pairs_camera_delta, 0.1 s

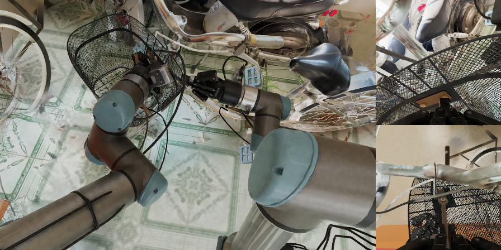R -10 -134 788, -96 -27 -6, -18 47 86, 8. L -103 -175 789, 15 -49 86, 37 83 41, 0. Camera 1304, 2 -46 -89

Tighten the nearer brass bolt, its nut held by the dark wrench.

R: position x=-3 y=+4 z=+9 rotation rx=+4.3 ry=-3.7 rz=+3.0 grip=-8 | L: position x=+0 y=+0 z=+1 rotation rx=-0.2 ry=+0.0 rz=+0.0 grip=+22
